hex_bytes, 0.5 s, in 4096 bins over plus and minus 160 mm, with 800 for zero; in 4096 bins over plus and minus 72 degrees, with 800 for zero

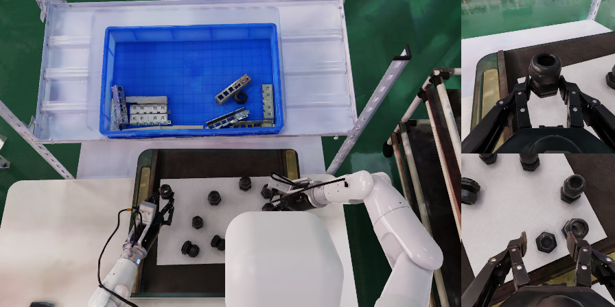R 129 1303 416, -49 85 17, 37 3 93, 54. L -212 1336 456, 27 37 89, 96 0 -29, 40. Camera 1441, 0 91 41, 100 0 0

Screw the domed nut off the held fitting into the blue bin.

93D8057027F07A49846B99F3A6C8FA7187D38B1FFF
